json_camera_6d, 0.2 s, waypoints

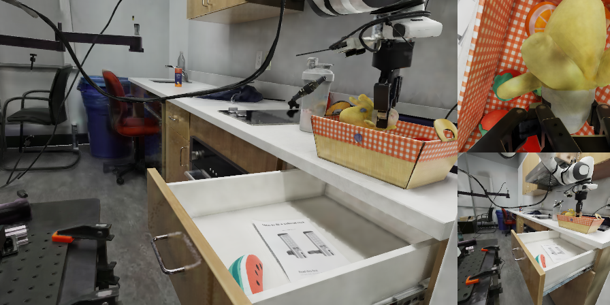R 344 -70 674, 5 94 35, 63 -30 72, 37. Camera 207, 6 -96 -28
{"arm": {"position": [0.344, -0.070, 0.674], "rotation": [-0.778, -0.180, 0.602, 0.626, -0.304, 0.718], "gripper": 0.037}}

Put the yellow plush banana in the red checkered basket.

{"arm": {"position": [0.351, -0.057, 0.683], "rotation": [-0.779, -0.172, 0.603, 0.623, -0.320, 0.714], "gripper": 0.000}}
